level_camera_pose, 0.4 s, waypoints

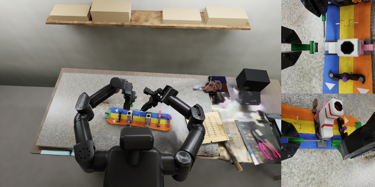R 19 1270 637, -59 79 -14, 12 26 96, 10. L -76 1213 689, 4 98 21, -99 1 13, 15. Camera 1344, 0 85 53, 100 0 0
R505817409441579486512526596010 L481803422504598521401501513015

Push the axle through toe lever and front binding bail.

R505817409440579486512526596000 L480812420503598519401501514000
